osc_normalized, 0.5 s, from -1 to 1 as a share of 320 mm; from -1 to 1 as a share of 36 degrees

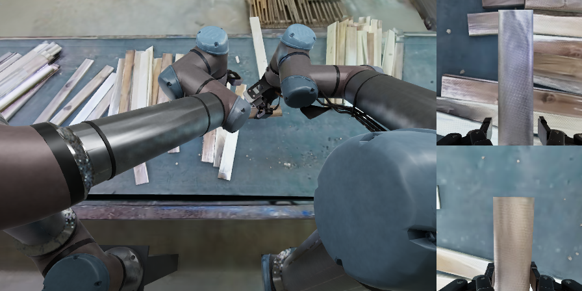R 526 -131 110, -1 20 -98, -100 -8 -1, 45. L 512 17 111, 0 -1 -100, 100 8 0, 60. Camera 71 -3 767, 43 1 -90, 1 -100 -1

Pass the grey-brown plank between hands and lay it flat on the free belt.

[0.000, 0.000, 0.000, 0.000, 0.000, 0.000, 0.88, 0.000, 0.000, 0.029, 0.000, 0.000, 0.000, -0.36]
